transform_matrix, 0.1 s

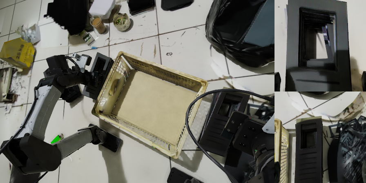R 275 -275 324, 50 -2 -87, -2 -100 1, 98. L 276 365 125, 50 4 -87, 9 -100 1, 98. Camera 198 -131 756, 11 36 -93, 39 -87 -29
right matrix: 0.866 -0.022 0.500 0.275 -0.014 -1.000 -0.020 -0.275 0.500 0.010 -0.866 0.324; gripper: 0.098
left matrix: 0.862 0.094 0.498 0.276 0.085 -0.996 0.042 0.365 0.499 0.006 -0.866 0.125; gripper: 0.098

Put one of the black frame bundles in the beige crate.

left matrix: 0.867 0.090 0.490 0.274 0.084 -0.996 0.034 0.363 0.491 0.012 -0.871 0.097
